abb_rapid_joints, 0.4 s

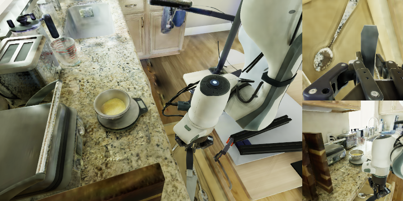R joints 23 9 2 -169 8 179 -50, 286 122 -59, 0 0 -100, -92 40 0, 27. Camera 509 365 556, -17 -64 -75, -97 25 0
MoveAbsJ [23.0,8.6,1.8,-169.4,7.7,178.6,-49.9], vmax, fine, tool0;
g_MoveTo 27.0;

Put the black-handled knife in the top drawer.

MoveAbsJ [40.7,17.5,-10.2,-168.2,11.7,190.7,-31.0], vmax, fine, tool0;
g_MoveTo 0.0;
